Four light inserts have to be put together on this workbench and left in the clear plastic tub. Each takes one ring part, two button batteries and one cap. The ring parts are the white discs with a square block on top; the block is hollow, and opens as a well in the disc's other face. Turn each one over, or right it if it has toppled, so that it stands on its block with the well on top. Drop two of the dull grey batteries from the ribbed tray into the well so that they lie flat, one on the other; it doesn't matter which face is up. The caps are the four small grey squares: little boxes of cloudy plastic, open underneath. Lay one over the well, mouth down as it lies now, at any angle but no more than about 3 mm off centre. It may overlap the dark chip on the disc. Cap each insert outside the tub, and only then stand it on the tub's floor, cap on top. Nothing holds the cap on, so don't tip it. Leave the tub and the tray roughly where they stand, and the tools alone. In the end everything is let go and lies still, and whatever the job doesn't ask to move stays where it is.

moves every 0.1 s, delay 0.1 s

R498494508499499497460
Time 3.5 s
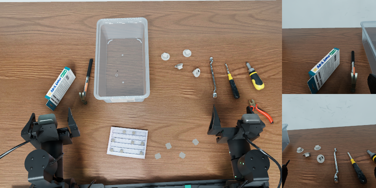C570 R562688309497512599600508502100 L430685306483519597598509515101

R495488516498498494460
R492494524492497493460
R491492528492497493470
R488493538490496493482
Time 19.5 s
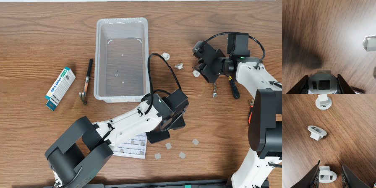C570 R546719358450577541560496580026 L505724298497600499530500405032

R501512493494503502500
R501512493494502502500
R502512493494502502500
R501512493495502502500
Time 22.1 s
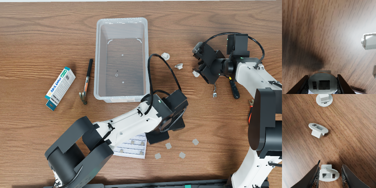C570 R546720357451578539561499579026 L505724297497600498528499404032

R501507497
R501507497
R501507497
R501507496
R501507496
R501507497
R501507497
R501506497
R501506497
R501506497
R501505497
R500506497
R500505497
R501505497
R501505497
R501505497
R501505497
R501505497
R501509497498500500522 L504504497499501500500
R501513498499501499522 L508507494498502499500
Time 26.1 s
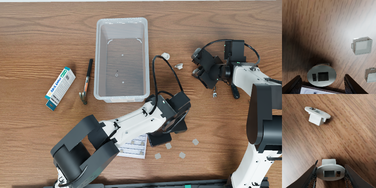C570 R546728355452580537562500579032 L506725295497600493529494404049

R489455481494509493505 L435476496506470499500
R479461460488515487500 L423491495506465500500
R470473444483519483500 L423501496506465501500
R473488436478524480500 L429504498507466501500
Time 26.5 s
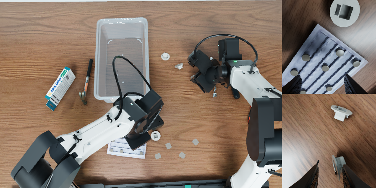C570 R541720344461588527567507574028 L486719292499600494556495417049

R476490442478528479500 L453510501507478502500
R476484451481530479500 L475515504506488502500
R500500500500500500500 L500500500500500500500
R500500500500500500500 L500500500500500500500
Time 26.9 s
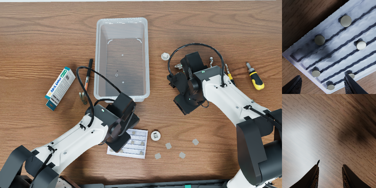C570 R531721321484599503580512559028 L473723291501600498573498432049

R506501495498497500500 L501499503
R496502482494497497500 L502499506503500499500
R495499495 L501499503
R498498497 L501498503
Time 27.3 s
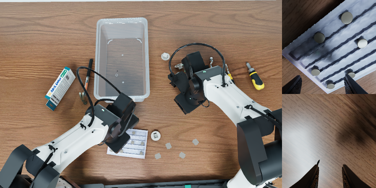C570 R532721321483599502580512559028 L473723291500600497573498432049

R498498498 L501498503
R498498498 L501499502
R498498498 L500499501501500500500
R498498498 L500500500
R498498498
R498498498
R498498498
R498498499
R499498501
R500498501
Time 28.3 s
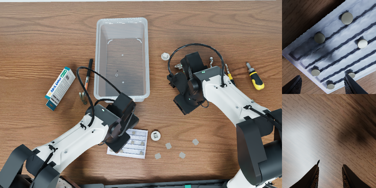C570 R532721321484599502580512559028 L473723291500600497573498432049

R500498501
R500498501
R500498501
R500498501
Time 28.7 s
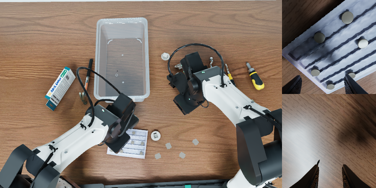C570 R532721321484599502580512559028 L473723291500600497574498432049

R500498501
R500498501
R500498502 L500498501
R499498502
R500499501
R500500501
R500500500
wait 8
